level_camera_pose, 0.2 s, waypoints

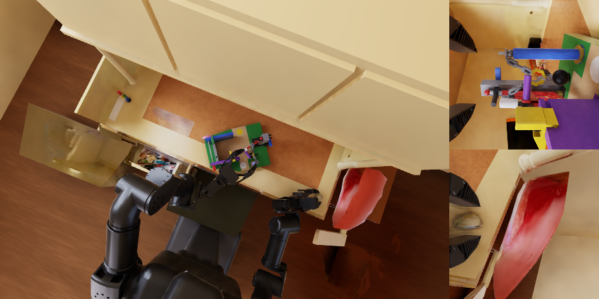R 459 1104 -108, 86 51 8, 10 0 -100, 40. L 111 927 76, 77 17 62, -63 -1 78, 70. Camera 1126, 0 99 12, 100 0 0
R615776223586551508510500400040 L528732269577517562437499578070

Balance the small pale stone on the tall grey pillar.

R615776223586550508510500400041 L528732269577517562438499578070
